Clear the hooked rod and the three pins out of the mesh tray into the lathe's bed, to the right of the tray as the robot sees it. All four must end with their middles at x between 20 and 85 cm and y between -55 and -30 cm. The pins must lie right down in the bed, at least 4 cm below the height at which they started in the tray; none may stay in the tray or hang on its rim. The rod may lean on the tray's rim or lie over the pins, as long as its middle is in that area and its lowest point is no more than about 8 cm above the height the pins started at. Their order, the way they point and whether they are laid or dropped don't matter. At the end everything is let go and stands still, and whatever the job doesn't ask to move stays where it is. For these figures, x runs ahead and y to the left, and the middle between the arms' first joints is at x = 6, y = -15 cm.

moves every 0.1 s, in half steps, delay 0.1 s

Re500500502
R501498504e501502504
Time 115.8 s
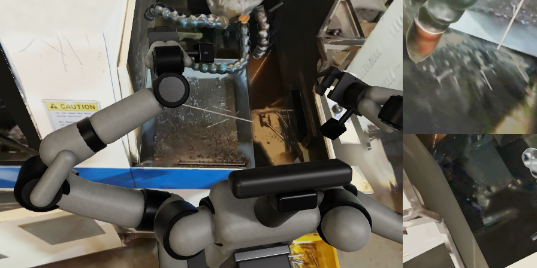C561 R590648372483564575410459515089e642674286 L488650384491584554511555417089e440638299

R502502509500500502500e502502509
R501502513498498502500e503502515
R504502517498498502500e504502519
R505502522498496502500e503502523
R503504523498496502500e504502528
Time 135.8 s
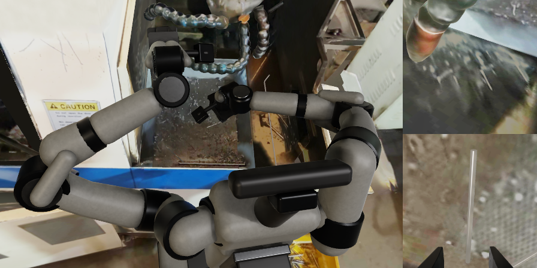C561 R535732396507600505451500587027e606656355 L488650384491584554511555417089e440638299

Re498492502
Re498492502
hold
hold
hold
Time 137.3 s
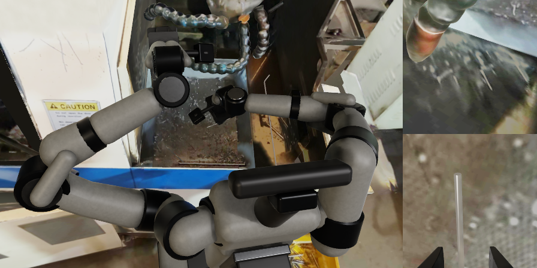C561 R534738397507600504455500589027e603660356 L488650384491584554511555417089e440638299

R502514498500500500494
R502514498500500500495
R502512500
R502508498
R500506498
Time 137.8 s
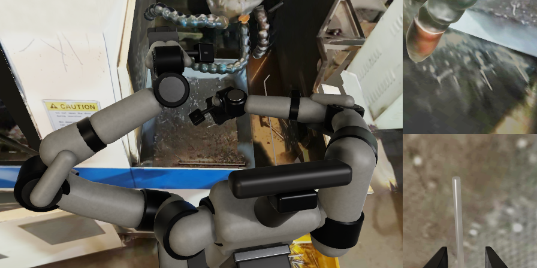C561 R534740397507600504455500590022e603661356 L488650384491584554511555417089e440638299

R500504498
R500504500
R500506498
R500504498
R500504498
R500504498498500498490
R500502498498500498490
R500502500500500500482
R502502500500500500487
hold
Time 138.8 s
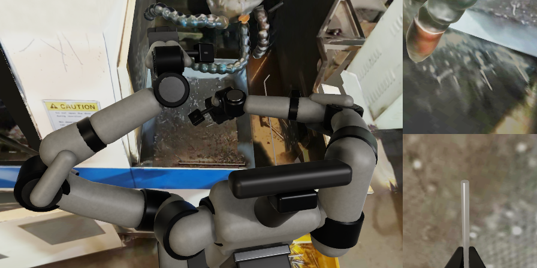C561 R534740397507600504455500589003e603661356 L488650384491584554511555417089e440638299

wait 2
R500488498
R500472498
R508446483503490495498
R516424467504480491498
R529404459507472487498
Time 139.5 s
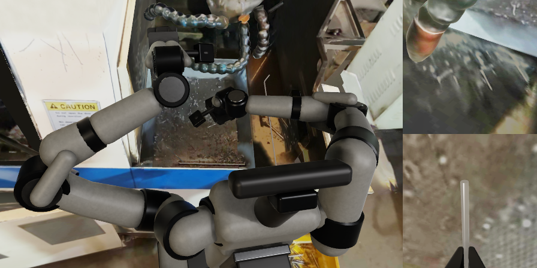C561 R534735393509600505450500587003e605656355 L488650384491584554511555417089e440638299

R545398461509470486498
R554408469507472485498
R558420480507476487498
R550444488504484491498e532426464
R539462492502488492498e521440470
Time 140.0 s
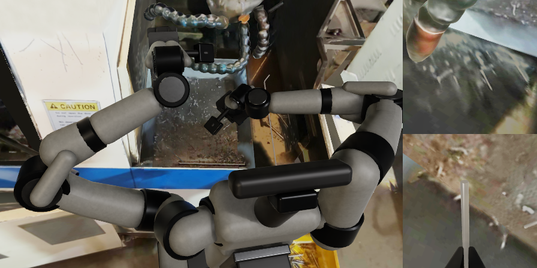C561 R545716384517598513431503572003e615638350 L488650384491584554511555417089e440638299

R518476500501494496498
R504484501
R497492495
R497492495
R497492497
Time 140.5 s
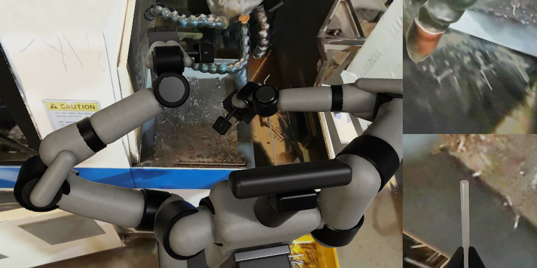C561 R549713384519597514428504569003e617631346 L488650384491584554511555417089e440638299

R498494500
hold
hold
R524488495500492498498
R547480490501484494498
R570484499502484492498
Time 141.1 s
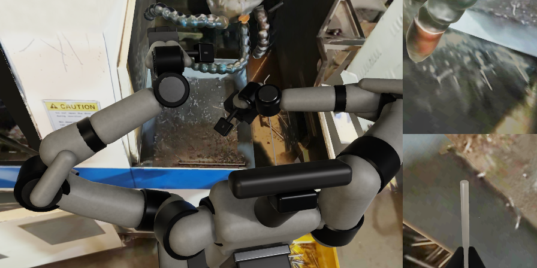C561 R549711383518597514426505567003e618630345 L488650384491584554511555417089e440638299

R577496505501482494498
R574502506501484494498
R570516507501484494498
R565530512499482494498e517488469
R569538513497484493498
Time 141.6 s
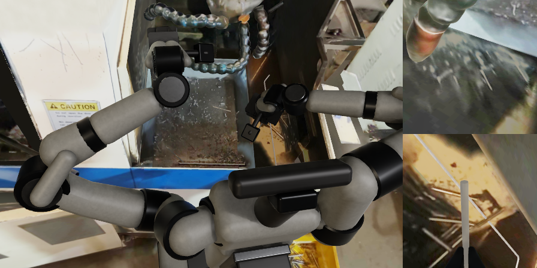C561 R568712382521596516415510552003e628623333 L488650384491584554511555417089e440638299

R548520517501492494498
R537530518501492496498
R535550520497484495498
R547564521495484493498
R529546508495490495498
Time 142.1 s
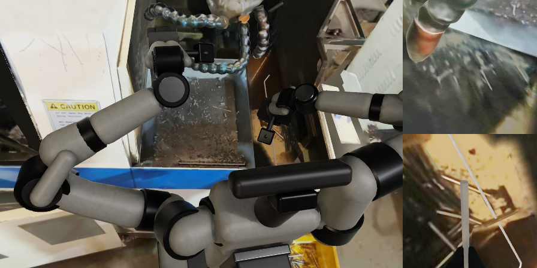C561 R579720386524595518410515541003e630624331 L488650384491584554511555417089e440638299

R516548510497490497498
R515560518495486495498
R524576520493486492498
R512550511495490497498
R502550511495490497498
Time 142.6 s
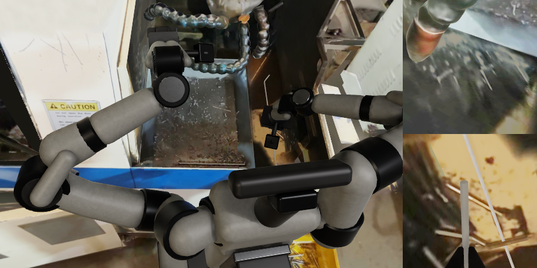C561 R585734389527595515407521530003e628631336 L488650384491584554511555417089e440638299

R502564517495488495498
R504578521495488493498
R498552508495492497498
R490544508495492497498e490542518
R491546514497492497498e485546519
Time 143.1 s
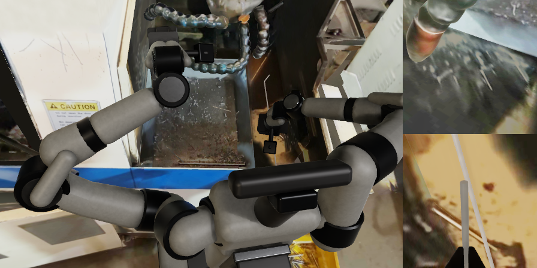C561 R585747391529595513406526521003e624640343 L488650384491584554511555417089e440638299

R497550516497494495498
R498550498493492494498
R495534503497494497498
R494526507
R496522509500498498498
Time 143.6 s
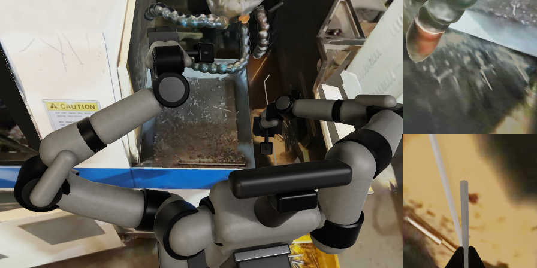C561 R584755394532594512406530515003e620647347 L488650384491584554511555417089e440638299

R496520507
R497520503498496498498
R499518506
R499518506498498498498
R497516505
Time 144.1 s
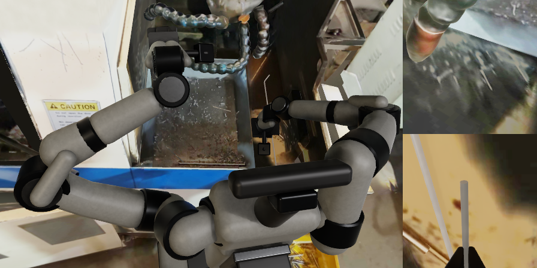C561 R583759395533594512406531513003e618650348 L488650384491584554511555417089e440638299

R499510504500498500526
R502506502500500500526
R503504503500500498519
R503504503
R503504503
